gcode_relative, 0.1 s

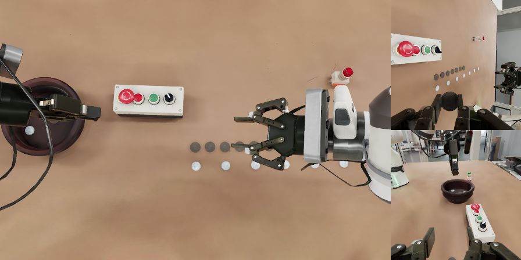R 386 -211 237, 10 91 -40, 100 -10 2, 50. L 420 86 235, 3 -85 -53, -1 -53 85, 27. Camera 267 -113 892, 18 -2 -98, 2 -100 2

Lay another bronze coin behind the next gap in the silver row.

T1 G91 G1 X0.5 Y11.0 Z2.5 A2.7 B-0.1 C-0.2 S50.4
T2 G91 G1 X-2.2 Y-11.4 Z1.6 A-2.8 B0.0 C0.1 S0.0
